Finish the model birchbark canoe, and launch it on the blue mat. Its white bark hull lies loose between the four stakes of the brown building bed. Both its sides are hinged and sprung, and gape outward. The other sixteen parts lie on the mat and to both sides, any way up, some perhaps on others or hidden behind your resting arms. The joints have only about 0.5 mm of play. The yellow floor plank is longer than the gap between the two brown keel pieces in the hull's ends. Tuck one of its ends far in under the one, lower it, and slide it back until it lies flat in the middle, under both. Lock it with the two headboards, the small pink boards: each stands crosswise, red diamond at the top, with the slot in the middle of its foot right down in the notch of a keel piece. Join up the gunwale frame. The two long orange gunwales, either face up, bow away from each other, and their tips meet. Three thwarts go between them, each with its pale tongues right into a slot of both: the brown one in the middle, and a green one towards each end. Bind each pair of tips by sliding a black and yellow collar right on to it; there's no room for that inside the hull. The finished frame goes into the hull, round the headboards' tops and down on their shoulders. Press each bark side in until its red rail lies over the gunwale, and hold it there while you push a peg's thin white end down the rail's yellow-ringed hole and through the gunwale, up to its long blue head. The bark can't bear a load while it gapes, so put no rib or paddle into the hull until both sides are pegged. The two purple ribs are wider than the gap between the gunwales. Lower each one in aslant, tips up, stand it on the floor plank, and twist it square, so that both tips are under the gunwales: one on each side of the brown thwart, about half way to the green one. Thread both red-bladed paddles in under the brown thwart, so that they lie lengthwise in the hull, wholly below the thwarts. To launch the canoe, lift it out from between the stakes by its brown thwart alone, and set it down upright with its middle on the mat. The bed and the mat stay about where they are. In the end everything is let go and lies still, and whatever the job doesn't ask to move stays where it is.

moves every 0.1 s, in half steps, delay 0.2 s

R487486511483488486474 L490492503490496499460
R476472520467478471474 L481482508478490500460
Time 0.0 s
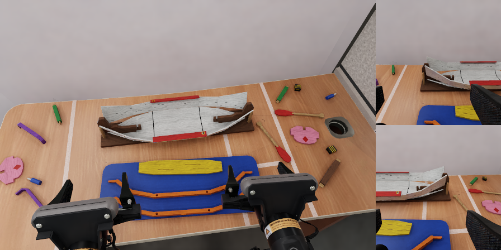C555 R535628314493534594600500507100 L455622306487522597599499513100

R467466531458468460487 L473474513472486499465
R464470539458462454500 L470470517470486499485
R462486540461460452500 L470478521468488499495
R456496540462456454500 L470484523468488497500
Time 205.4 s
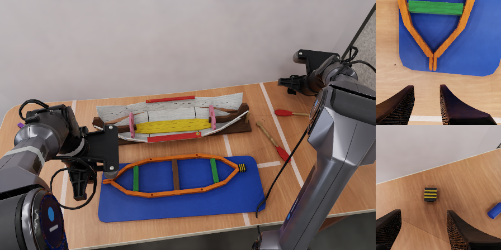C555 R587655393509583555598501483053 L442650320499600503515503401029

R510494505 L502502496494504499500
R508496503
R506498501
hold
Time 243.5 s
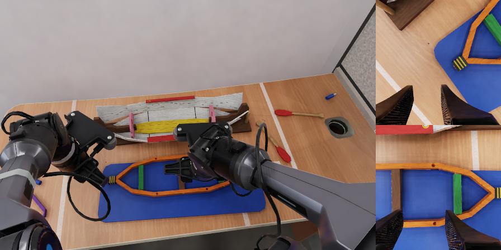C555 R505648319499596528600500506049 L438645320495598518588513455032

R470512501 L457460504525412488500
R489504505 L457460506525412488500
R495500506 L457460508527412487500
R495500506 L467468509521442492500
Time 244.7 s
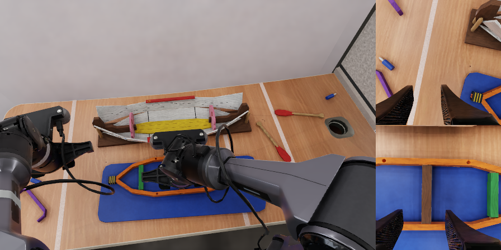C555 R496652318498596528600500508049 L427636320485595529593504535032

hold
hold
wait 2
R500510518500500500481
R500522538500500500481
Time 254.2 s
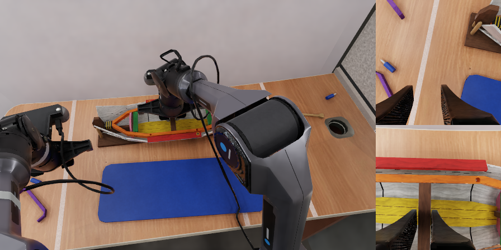C555 R489649362496596528599501511022 L427636321484594530593504535032

hold
hold
R502468498 L492506501519482496500
R504436498500498500500 L482512500537466492500
R522434500499484492500 L474518499551452491500
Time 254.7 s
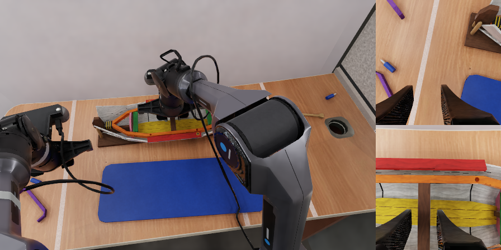C555 R489649362497596528599501510029 L427636321484594531593504536032

R536442502499468488500 L470516503555448493500
R560460502498444480540 L466518503555444497507
R578468502495428473540 L462518502554440501507
R586472503493418471540 L454524499547436511500
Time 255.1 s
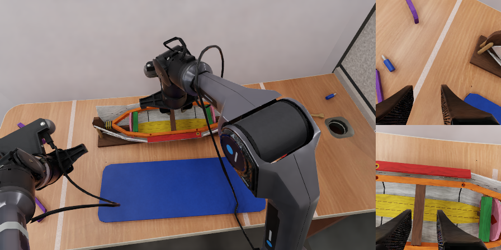C555 R493642363498596528598496521036 L424640320478585549581488557033

R590474503493414473536 L446530495538432518500
R588474505492412477523 L441536490517434530500
R586474505490412479508 L438544482496434540500
R584476502490410481500 L444548478477444546500
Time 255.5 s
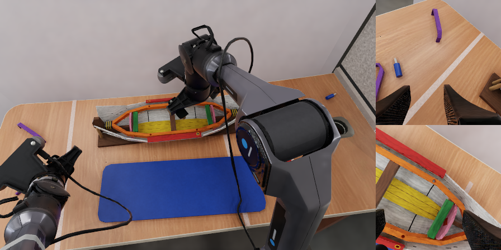C555 R508639364502597523577484562095 L418645320455569557559475577038

R584478502490410483500 L454546479467452547500
R582482502489410485500 L471526489477472532500
R582484502489410487500 L484506498490486517500
R568494501489422489500 L496500504497496506500
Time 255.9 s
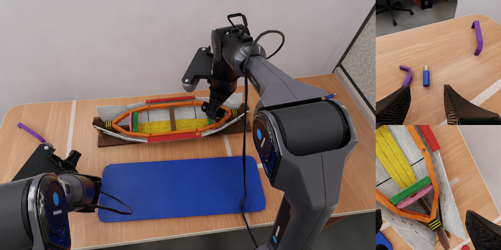C555 R523637366501598518536482592099 L410653317426559532537496593038

R554506499489434491500 L499500506
R528508499490460497500 L499502506
R508504497494478501500 L499502506
R498500496496492504500 L499500506
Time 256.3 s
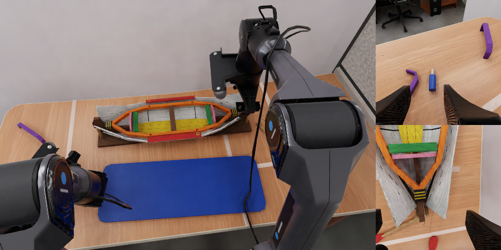C555 R534636367501599515498485599099 L408653316422556528534500594038

R494498495
R494498495
R494498495
R496500496
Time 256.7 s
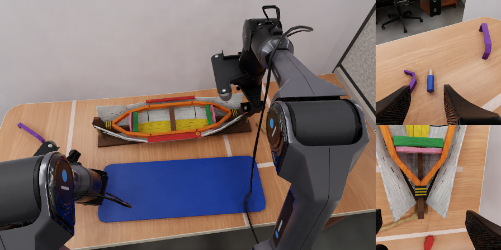C555 R536637367500599514489486598099 L408653317422556528534501594038

hold
hold
hold
hold
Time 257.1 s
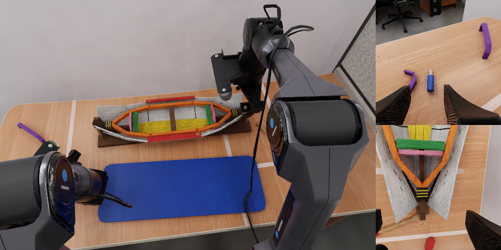C555 R535636367499599513489487599099 L408653317422556528534501594038

hold
L496504502500500500480
L492508503500500500480
L488510503502498500490
L485508507
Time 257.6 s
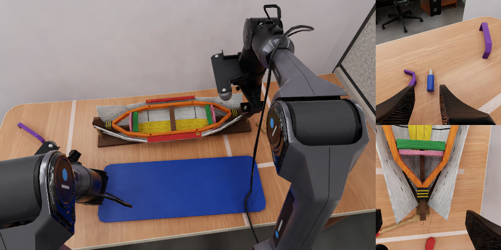C555 R535636367499599513489487599099 L408654317422556528534501594028

L483508508
L483508508
L485508509
L485508509
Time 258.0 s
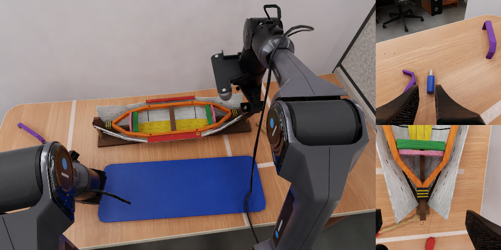C555 R535636367499599513489487599099 L406656318422556527533501594019

L485508509
L487504505
L489506505
L489510505
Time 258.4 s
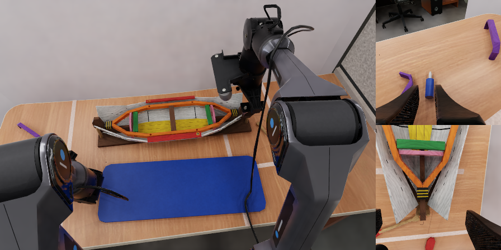C555 R535636367499599513489487599099 L404658319422557527533501594019

L489512505
L489512505
L491510505
L491508505
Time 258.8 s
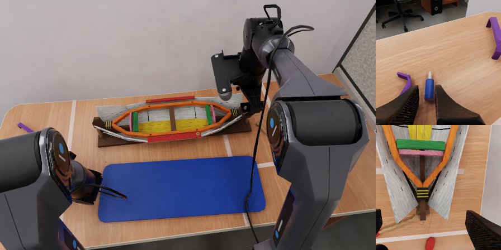C555 R535636367499599513489487599099 L403660319422557527533501594019

L493508505
L494504503
L496502502
hold
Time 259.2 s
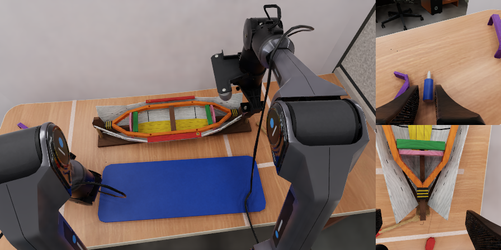C555 R535636367499599513489487599099 L402661319422557527533501594019

hold
hold
hold
hold
